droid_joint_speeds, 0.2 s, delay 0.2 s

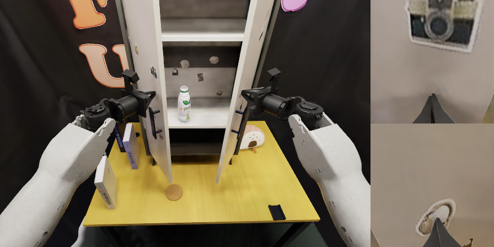R joints -25 -27 12 104 -32 -37 18, 720 -152 645, 80 59 -11, 59 -81 0, 0. L joints 26 38 -19 -105 45 30 10, 712 170 645, 81 -58 -10, -58 -81 0, 0. Torso joints -65. Base. Camera 154 58 975, 77 0 -64, 0 -100 0

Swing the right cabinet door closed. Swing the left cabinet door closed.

[-0.22, 0.18, 0.19, -0.26, 0.09, 0.05, -0.07, 1.00, 0.25, -0.23, -0.21, 0.25, -0.12, 0.00, -0.07, 1.00, 0.000, 0.000, 0.000, 0.00]
